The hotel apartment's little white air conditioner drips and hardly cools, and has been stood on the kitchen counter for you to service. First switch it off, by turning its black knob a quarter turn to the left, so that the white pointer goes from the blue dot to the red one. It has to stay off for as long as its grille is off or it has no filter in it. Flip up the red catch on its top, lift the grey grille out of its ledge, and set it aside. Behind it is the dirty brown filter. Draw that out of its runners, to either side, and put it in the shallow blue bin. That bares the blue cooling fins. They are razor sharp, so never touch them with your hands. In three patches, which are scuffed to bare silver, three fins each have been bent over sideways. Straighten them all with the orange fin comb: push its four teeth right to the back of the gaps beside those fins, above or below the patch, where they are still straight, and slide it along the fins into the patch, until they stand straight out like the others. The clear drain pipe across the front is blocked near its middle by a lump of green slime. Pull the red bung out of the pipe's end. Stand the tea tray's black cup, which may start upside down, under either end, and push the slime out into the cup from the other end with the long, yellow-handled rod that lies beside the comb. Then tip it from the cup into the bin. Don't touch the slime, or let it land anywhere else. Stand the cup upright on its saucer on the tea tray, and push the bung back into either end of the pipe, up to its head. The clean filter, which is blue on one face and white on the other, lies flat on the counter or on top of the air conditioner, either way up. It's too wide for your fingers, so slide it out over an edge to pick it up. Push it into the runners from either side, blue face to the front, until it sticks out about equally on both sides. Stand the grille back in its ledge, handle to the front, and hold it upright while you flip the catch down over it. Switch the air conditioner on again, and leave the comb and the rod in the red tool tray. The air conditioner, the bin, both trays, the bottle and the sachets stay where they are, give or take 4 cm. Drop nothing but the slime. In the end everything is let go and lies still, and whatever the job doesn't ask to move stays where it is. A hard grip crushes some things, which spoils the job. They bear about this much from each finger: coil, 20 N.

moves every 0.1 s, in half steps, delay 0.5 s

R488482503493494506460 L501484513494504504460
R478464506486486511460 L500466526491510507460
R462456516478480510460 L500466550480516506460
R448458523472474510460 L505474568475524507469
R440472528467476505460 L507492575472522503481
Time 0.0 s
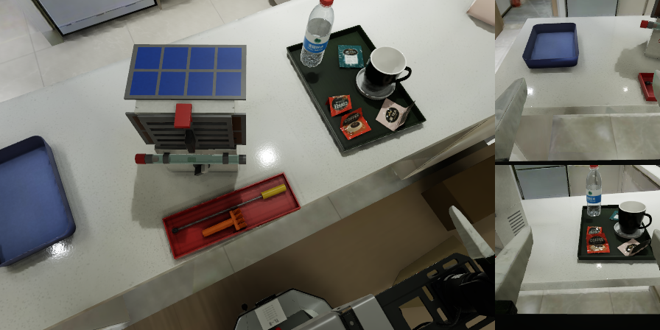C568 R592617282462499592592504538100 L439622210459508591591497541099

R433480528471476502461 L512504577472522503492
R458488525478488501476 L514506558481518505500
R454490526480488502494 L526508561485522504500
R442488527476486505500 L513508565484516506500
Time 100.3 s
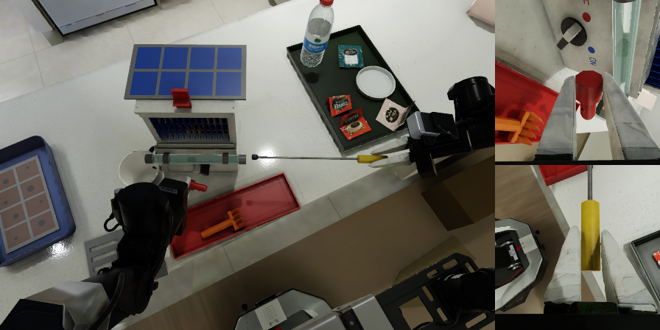C568 R566651311420560502503500600016 L472652300519560578514420558021

L519512486
L520514485500504500490
L517512486
L515510487500504500490
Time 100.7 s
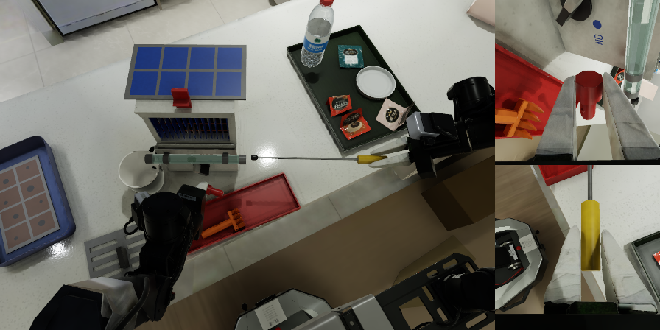C568 R566651311420560502503500600016 L480656298523557579516418555021

L514510489
L514510489
L513510490500502500490
L508508492
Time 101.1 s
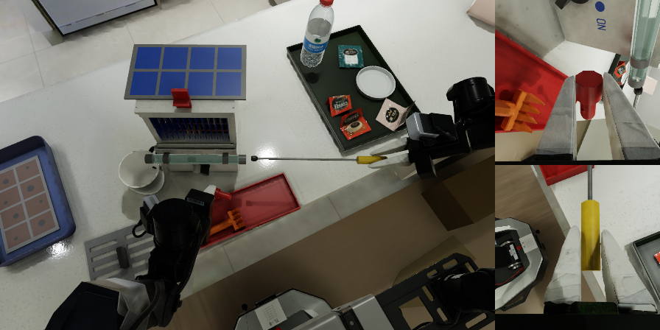C568 R566651311420560502503500600016 L484657297525555579516417553021

L501510494
L500508496
L500506496
L500506496
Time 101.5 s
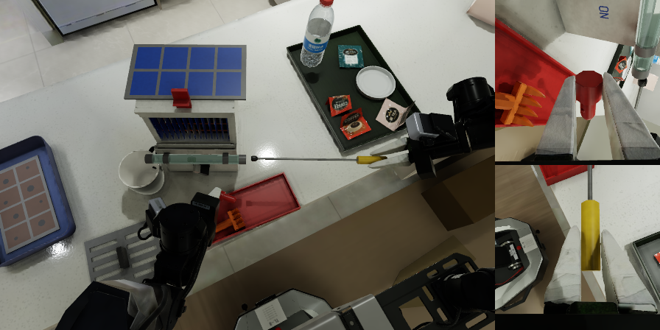C568 R566651311420560502503500600016 L486657295526554580517416552021

L500506496
L500506496
L501504498
hold
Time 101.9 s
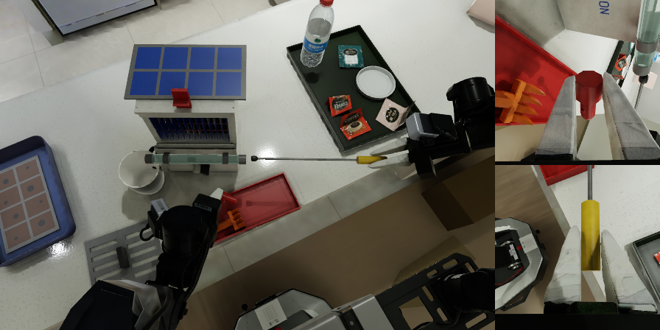C568 R566651311420560502503500600016 L487657295527554580517416551021

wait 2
R497504501
R493508501
R488506502
R485502500
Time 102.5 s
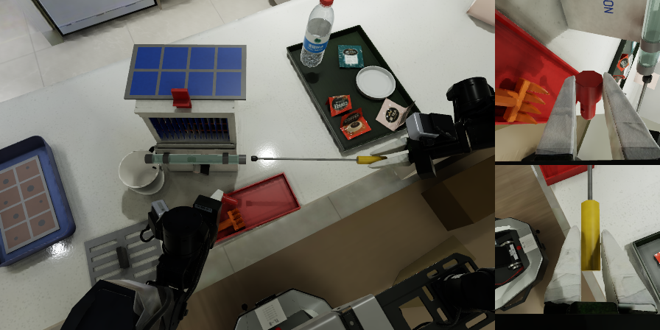C568 R566651311420560502503500600016 L487658295527554580517416552021

R489502500
R490502498
R487502499
R489500500
R489500500
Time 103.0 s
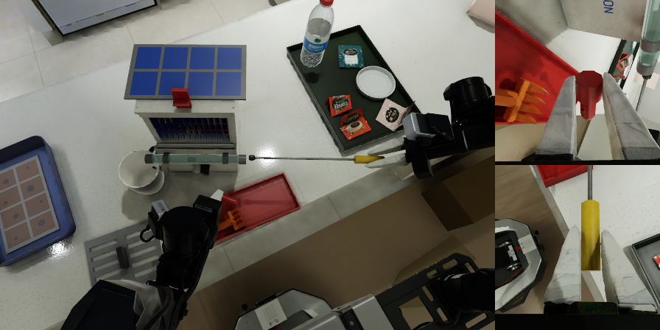C568 R564651311420560503503500600016 L487658294527554580517416552021

R487500501
R488500502
R488498502
R488500502
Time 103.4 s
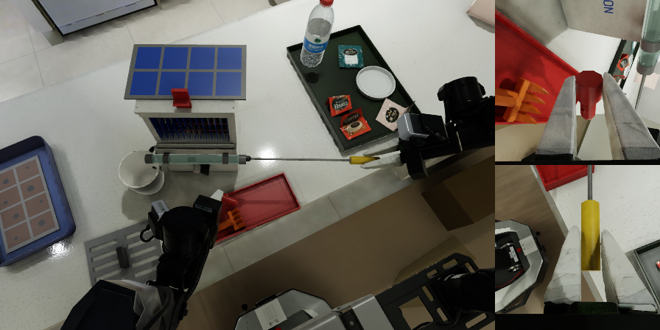C568 R562652311420561502503500600016 L487658294527554580517416552021

R489498500
R496498500
hold
hold
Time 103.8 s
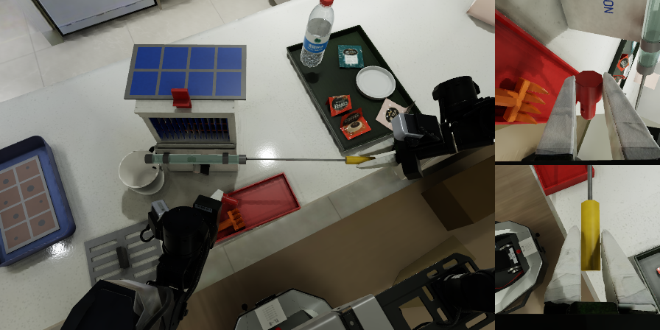C568 R560652311420561502503500600016 L487658294527554580517416552021

hold
R475500502
R451500503
R434500502503498499490
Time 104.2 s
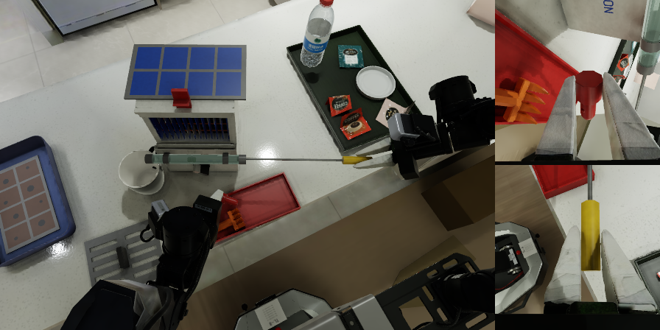C568 R558652311420561502503500600016 L487658294527554580517416552021

R428502501
R425500502
R424500504
R426502505
R423500506
R424500504
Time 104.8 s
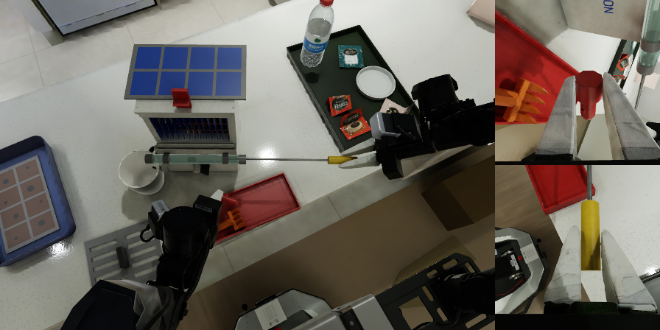C568 R549652311421561502504501600016 L487658294527554580517416552021

R424500504
R437500505
R447500505
R461500505
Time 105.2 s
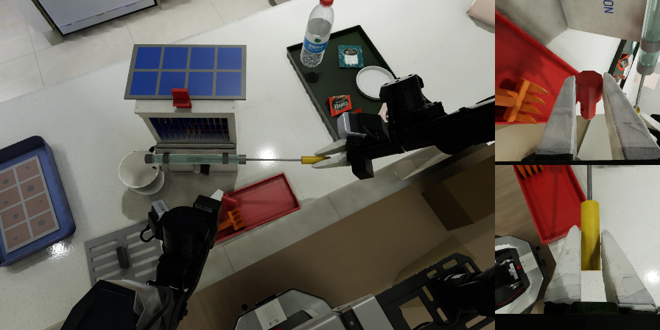C568 R535652312421561502504501600016 L487658294527554580517416552021

R465500505
R470500504
R470498504
R470498504
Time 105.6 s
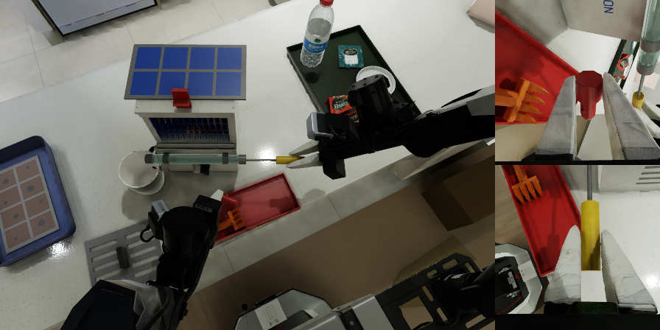C568 R523652312421561502503501600016 L487658294527554580517416552021

R470498504
R470500504
R470500504
R479500504
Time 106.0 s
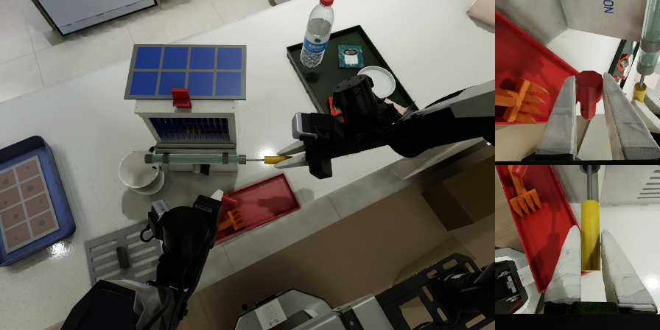C568 R517652312421561502503501600016 L487658294527554580517416552021

R489500504
R527500503
R557500503
R553500503
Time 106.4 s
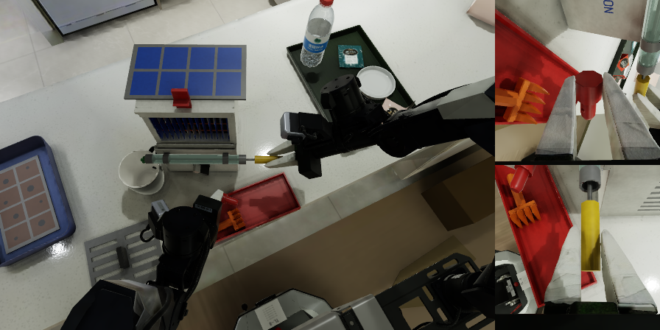C568 R512652312421561502503501600016 L487658294527554580517416552021

R556500501
R565500500
R579500499
R579500499
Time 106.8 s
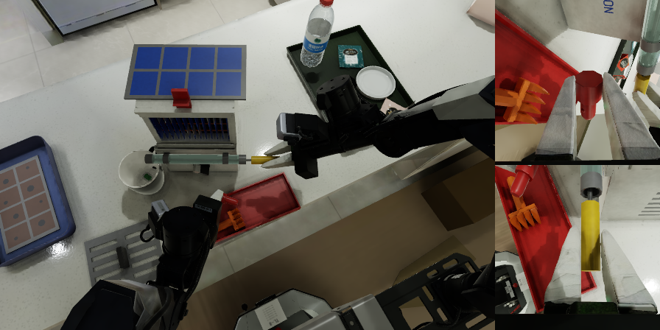C568 R512652312421561501502500600016 L487658294527554580517416552021

R581500500
R579500499
R579500499
R579500499
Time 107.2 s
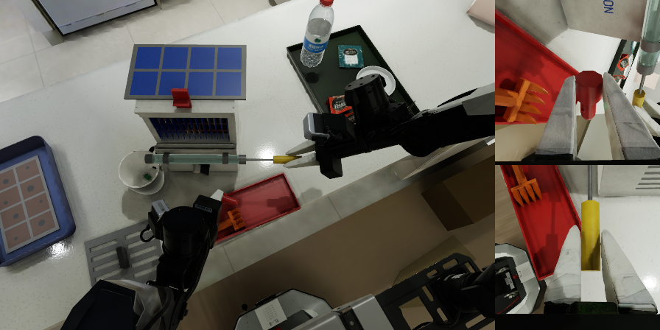C568 R524652312421561502502500600016 L487658294527554580517416552021

R579500499
R578500501 L481496509497498501490
R578500501 L462490518495494502490
R574500502 L455482524497492501490
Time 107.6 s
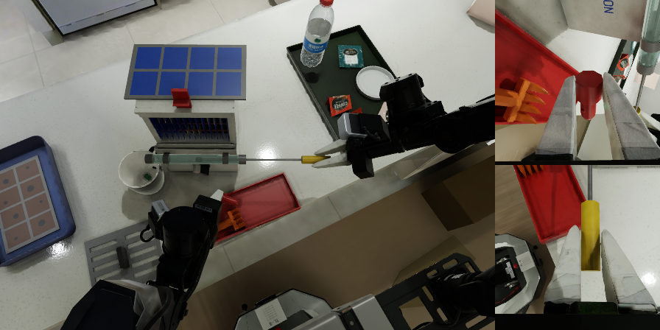C568 R539652312421561502501499600016 L487658294527554579517416552021

R571500503 L440468526499490502490
R568500504 L433458523497490501490
R566500503 L428454521497488501490
R566500505 L426454520499488502490
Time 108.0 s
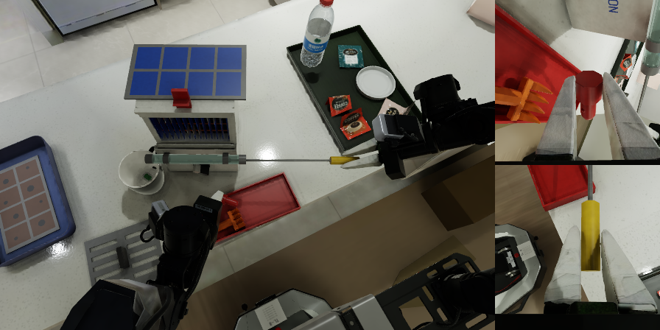C568 R554652311421561502501499600016 L486659294526557578518418554021

R568500504 L427458518497488501490
R568500504 L425458517497488501490
R559502504 L425456517497488501490
R552502505 L423456517497488501490
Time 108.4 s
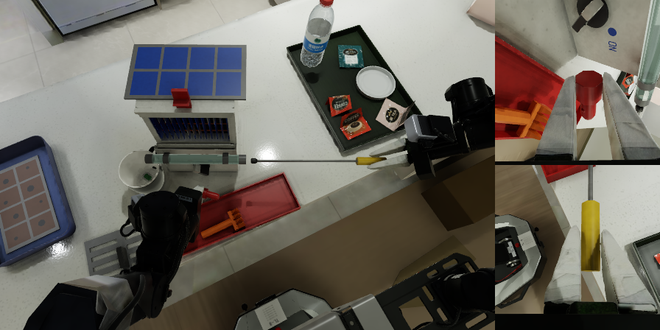C568 R567652311421561501501499600016 L475657298520562576515421560021

R547500503 L425458517498488499490
R530500502 L425464522498488499490
R512500503 L423470526497486501490
L424476528497486501490
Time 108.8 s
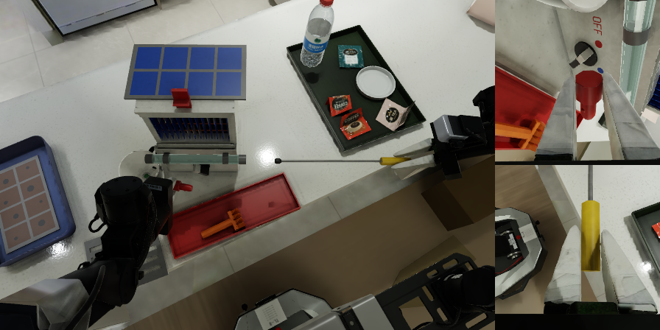C568 R580651310421561501501499600016 L462653300514566574512425565021

L453488519497492501490
L467504521497494501490
L472512525498494499490
L473514527500494500490
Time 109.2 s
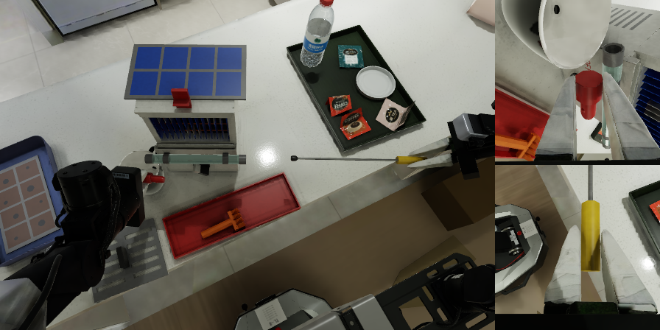C568 R587651311421561502503500600016 L448648303508569572506428569021

L478510521499494502490
L486508518
L495508517
L498510514
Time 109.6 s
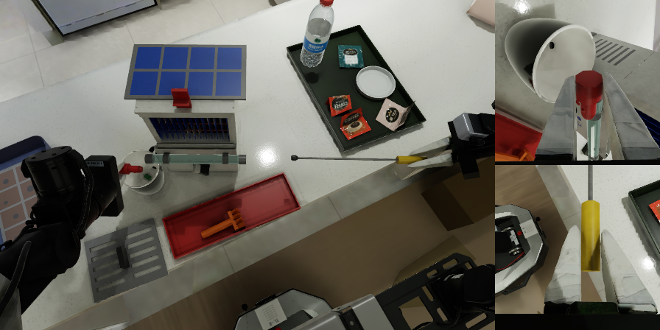C568 R587651311421561502503500600016 L439647307503571571502429571021

L499510513
L498506514
L500506515503500499490
L499506513
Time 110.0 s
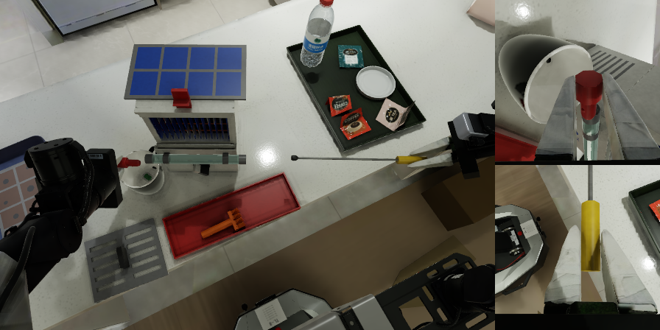C568 R587651311421561502503500600016 L436649311501571570501430571021

L499504508
L498498505
L498494504
L498494504
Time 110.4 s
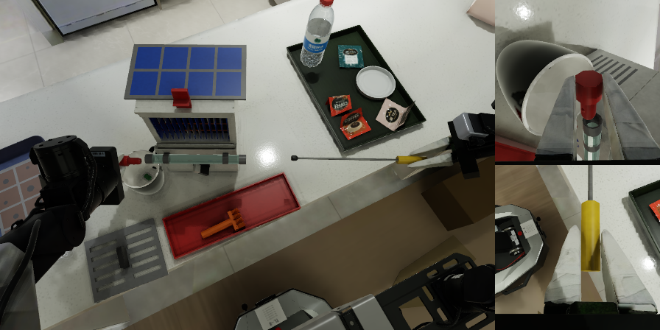C568 R587651311421561502503500600016 L436652313500571570501430571021

L498496504
L497496501
hold
hold
